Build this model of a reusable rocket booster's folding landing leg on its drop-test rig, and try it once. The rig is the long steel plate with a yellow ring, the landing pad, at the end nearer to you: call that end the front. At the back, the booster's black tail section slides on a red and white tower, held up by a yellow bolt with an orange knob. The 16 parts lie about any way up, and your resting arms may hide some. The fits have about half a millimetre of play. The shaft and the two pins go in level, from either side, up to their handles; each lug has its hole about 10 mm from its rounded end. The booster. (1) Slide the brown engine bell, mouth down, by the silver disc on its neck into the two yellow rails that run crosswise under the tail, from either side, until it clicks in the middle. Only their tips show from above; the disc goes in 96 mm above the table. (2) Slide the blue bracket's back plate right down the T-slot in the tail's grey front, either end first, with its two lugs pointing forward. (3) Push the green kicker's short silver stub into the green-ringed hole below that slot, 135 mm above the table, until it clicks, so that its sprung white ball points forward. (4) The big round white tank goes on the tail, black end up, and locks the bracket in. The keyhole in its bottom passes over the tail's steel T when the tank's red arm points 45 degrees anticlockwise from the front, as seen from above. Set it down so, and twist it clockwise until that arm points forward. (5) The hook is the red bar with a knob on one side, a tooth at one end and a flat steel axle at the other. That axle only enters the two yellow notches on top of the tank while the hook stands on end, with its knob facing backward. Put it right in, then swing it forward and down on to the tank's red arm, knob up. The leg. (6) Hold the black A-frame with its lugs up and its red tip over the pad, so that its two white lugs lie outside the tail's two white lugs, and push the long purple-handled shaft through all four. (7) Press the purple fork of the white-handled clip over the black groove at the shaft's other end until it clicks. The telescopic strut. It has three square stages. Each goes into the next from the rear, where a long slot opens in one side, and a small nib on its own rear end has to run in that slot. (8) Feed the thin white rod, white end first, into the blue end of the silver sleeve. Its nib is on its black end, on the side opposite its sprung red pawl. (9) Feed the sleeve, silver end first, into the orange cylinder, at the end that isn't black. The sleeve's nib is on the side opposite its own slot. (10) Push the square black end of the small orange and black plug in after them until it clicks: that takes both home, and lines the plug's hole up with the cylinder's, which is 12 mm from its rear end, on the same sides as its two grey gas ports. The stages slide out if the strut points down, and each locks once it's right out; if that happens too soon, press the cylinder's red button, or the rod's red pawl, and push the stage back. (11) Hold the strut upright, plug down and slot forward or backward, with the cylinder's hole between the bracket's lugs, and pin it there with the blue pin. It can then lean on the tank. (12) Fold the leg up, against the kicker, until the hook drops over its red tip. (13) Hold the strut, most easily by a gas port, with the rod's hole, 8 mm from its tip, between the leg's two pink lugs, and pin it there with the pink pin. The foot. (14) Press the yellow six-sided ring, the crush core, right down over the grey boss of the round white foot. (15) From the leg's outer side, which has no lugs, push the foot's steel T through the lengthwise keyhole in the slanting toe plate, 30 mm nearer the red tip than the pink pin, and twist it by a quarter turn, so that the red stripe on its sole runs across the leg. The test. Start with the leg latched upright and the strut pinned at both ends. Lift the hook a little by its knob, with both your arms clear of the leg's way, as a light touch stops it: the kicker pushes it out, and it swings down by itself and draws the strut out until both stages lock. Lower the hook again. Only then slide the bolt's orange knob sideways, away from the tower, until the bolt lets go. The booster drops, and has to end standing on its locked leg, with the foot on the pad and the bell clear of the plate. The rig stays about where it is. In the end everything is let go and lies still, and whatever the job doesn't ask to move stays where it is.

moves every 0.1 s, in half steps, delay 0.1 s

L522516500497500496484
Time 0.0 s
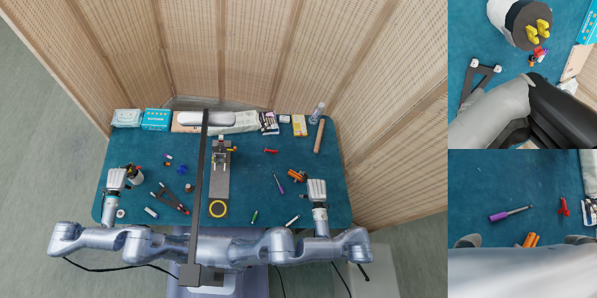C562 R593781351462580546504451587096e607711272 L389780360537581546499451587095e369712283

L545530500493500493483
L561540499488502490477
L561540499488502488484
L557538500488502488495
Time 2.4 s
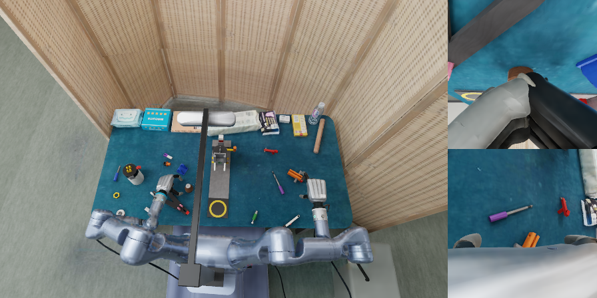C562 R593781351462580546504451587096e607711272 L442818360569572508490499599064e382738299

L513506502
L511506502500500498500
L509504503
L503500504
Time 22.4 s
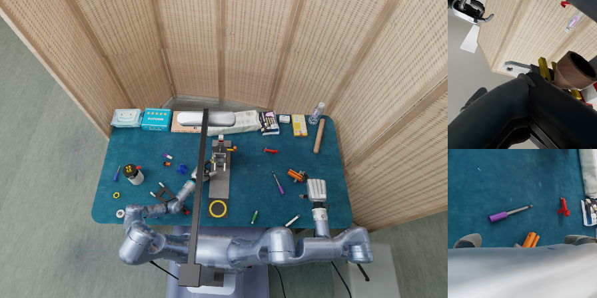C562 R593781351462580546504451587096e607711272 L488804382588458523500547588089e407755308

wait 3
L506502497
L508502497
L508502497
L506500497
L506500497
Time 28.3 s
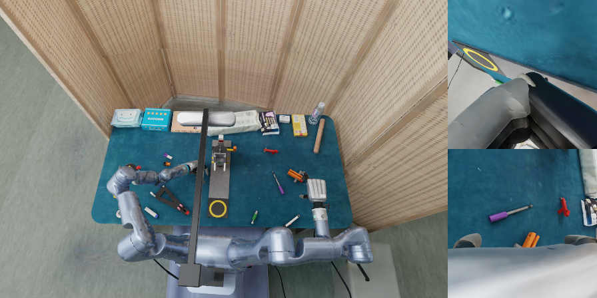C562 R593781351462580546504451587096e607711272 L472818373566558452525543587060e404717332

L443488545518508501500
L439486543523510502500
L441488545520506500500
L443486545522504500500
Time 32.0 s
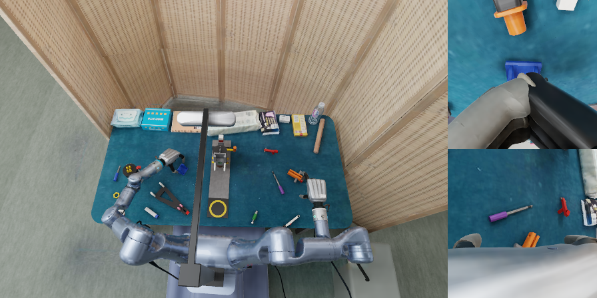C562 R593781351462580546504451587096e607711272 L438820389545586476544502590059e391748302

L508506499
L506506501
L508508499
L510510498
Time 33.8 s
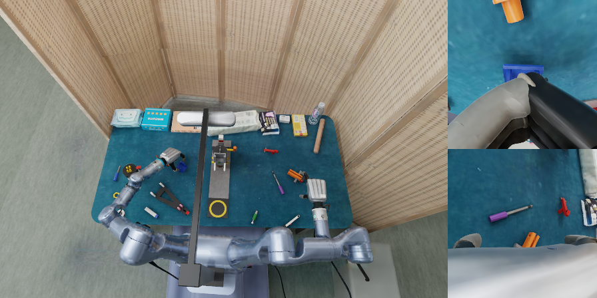C562 R593781351462580546504451587096e607711272 L439816389542588477545501589039e388744302

L533436492527520514490
L535438494529518515490
L541440491529518515490
L543442490529520515490
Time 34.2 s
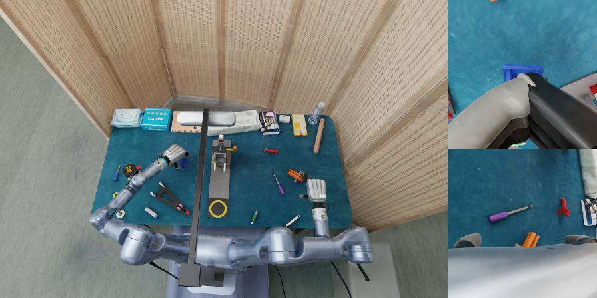C562 R593781351462580546504451587096e607711272 L445803389529595491557490581039e383740299

L545446490527520516490
L545446492527518516490
L547446492529518515490
L551450489529520515490
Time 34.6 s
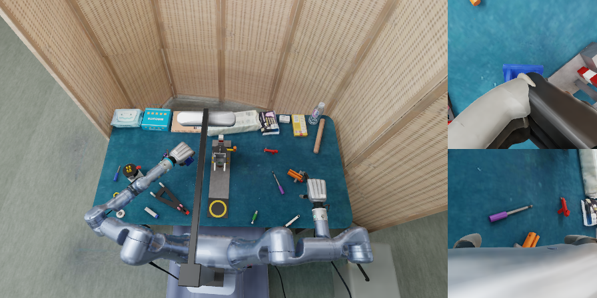C562 R593781351462580546504451587096e607711272 L453791387517598508569482570039e380735300

L549452491527520516490
L549452491527518514490
L549454491529518515490
L551456489529520515490
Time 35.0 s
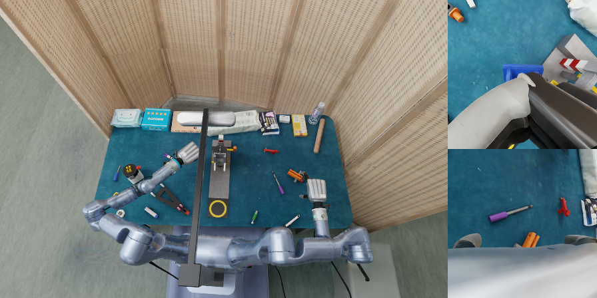C562 R593781351462580546504451587096e607711272 L463781386508596527580478555039e380729305

L549458491527520516490
L547460492527518516490
L547462492527518516490
L549466489527518514490
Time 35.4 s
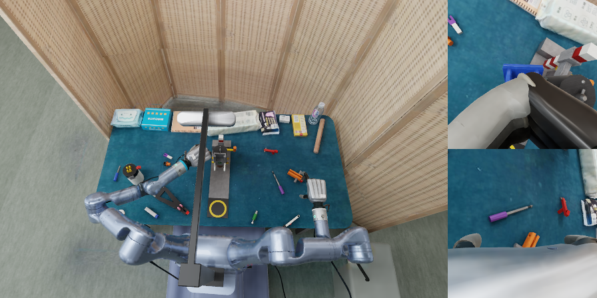C562 R593781351462580546504451587096e607711272 L473773385501589546590478539039e382725311

L545468492529518515490
L545472492527518516490
L545476492527520516490
L541478493527520516490
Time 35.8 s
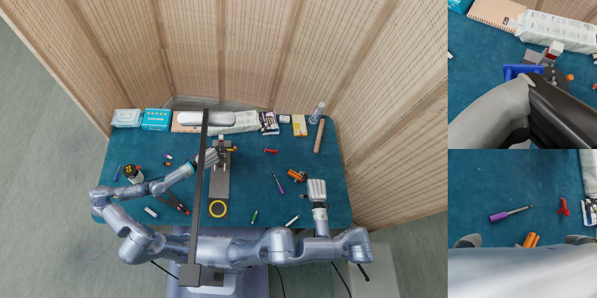C562 R593781351462580546504451587096e607711272 L482766384499577564596483522039e385722317

L537488493527518516490
L538490495527518516490
L533504494525518518490e519504517
L528512497527518518490
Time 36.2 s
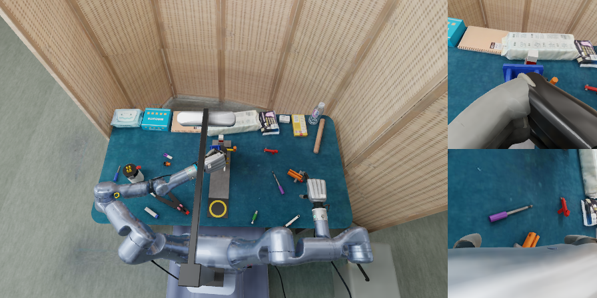C562 R593781351462580546504451587096e607711272 L490762382501562579599491505039e389722320

L514526498516510511490
L502530502507502505490
L500524502504502501490
L498520502e507498507
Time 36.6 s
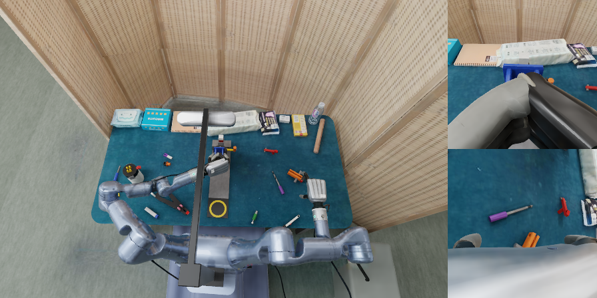C562 R593781351462580546504451587096e607711272 L493766382503553585600498497039e391725321

L498516502503500504490
L500514500
L500516500502502502490
L500516500
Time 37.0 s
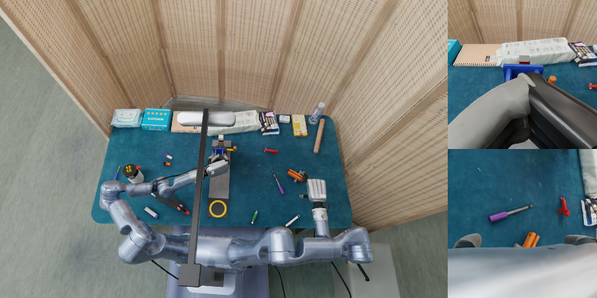C562 R593781351462580546504451587096e607711272 L494770382504551586600500496039e392725322

L500510502
hold
hold
hold
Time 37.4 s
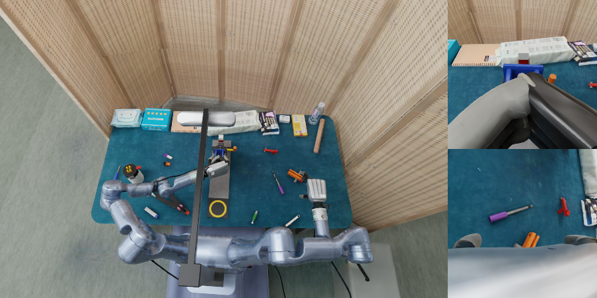C562 R593781351462580546504451587096e607711272 L494771382503551586600500496039e393726323

hold
L500504500502500498490
L502508498503500493490
L500512498
L496514501
L496512503
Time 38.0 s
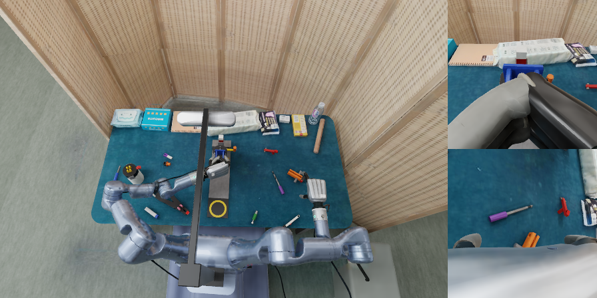C562 R593781351462580546504451587096e607711272 L494772382505549587600497496039e394727323

L498512500
L498506500
L498504500
hold
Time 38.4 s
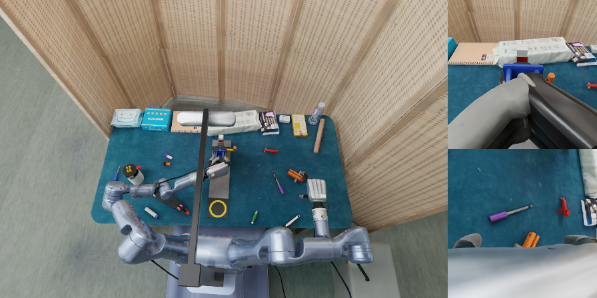C562 R593781351462580546504451587096e607711272 L494774382505549587600497496039e394728323

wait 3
L498512500
L498520500
L498528500
L498536500
L496542501494498503490
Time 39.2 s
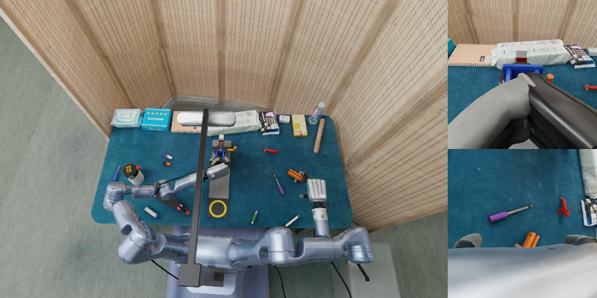C562 R593781351462580546504451587096e607711272 L495775381507547588600495495039e396730323

L494546501495498505490
L500528498
L500522498
L500526498
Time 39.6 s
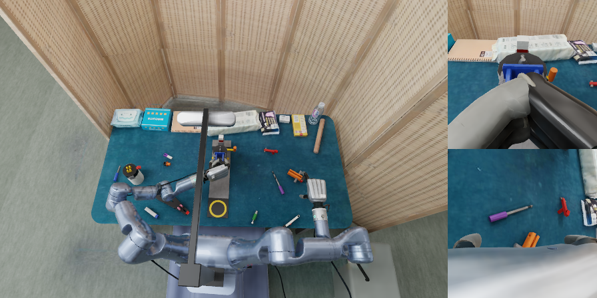C562 R593781351462580546504451587096e607711272 L494780382505548588600496496039e397732323

L500530498
L498536498494498503490
L497540496494498503490
L495540497493500505490
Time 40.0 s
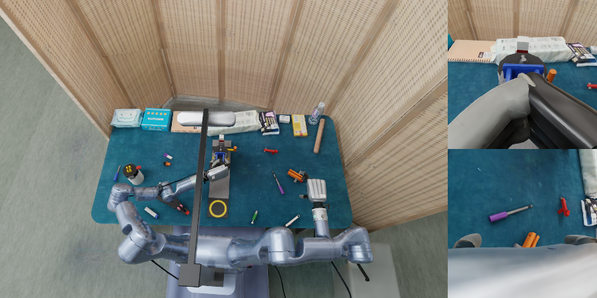C562 R593781351462580546504451587096e607711272 L495780382506546589600494496039e398734322

L495540497491500508490
L495538497491500508490
L497538494491500508490
L495536495491500508490
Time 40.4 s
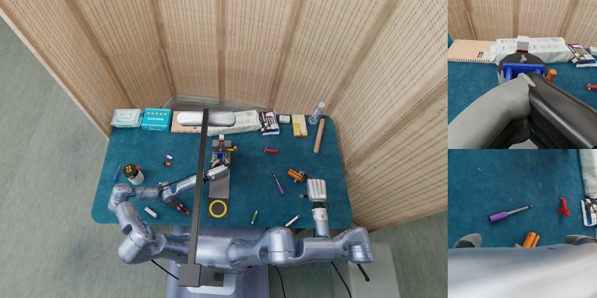C562 R593781351462580546504451587096e607711272 L494780382506546589600493496039e398734322

L497536494491500508490
L497534494491500508490
L497534492493500507490
L497534492493500507490
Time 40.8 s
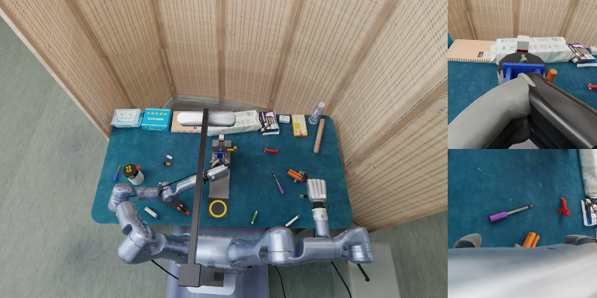C562 R593781351462580546504451587096e607711272 L494781382506546589600493496039e399734323

L497534492491500506490
L497534492491500506490
L497534492491500508490
L497534492491500508490
